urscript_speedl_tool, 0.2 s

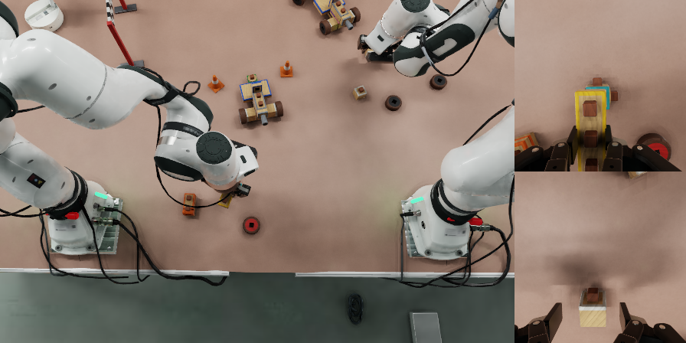R 394 1087 796, 0 96 26, -100 0 2, 67. L -86 1047 286, 1 100 0, 94 -1 -35, 31. Camera 1123, 0 95 31, 100 0 0

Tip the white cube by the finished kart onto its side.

speedl(in_tool([0.000, 0.003, 0.027, 0.00, 0.00, 0.00]), a=5) # right
rq_move(63) # right
speedl(in_tool([-0.003, 0.003, 0.010, 0.00, -0.01, -0.01]), a=5) # left
rq_move(255) # left
